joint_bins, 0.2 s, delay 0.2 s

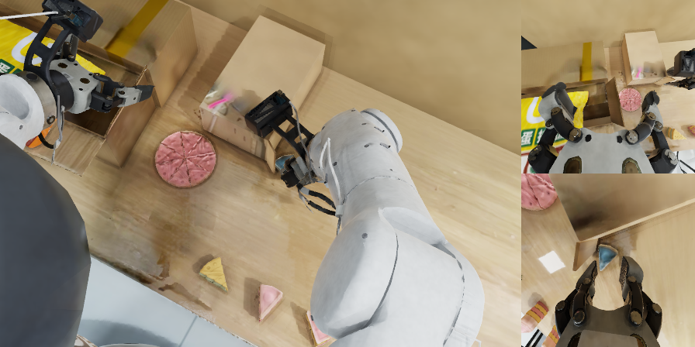R joints 10 -97 -75 -51 31 -29 11, 524 -17 30, 14 39 -91, 94 -33 0, 41. L joints 88 -59 -82 -126 63 17 -56, 465 253 215, 82 -10 -56, -12 -99 0, 120. Camera 154 -152 965, 33 18 -93, 48 -88 0

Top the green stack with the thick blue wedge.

124 127 128 134 128 127 129 85 128 128 128 128 128 128 128 255
